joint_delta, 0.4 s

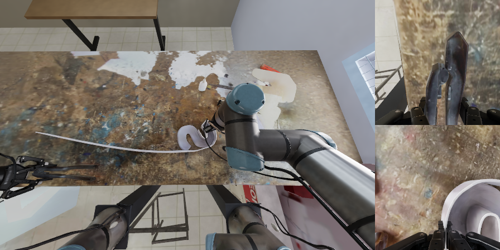R joints 88 -83 127 -135 -90 -26, 436 -178 42, 0 0 -100, -42 91 0, 5. L joints 122 -96 133 -120 -101 126, 239 546 74, 0 -24 -97, 100 -5 1, 50. Camera 318 -43 565, 25 -1 -97, -1 -100 0

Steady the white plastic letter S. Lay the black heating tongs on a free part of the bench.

R500500500500500500495 L532600517427466530501
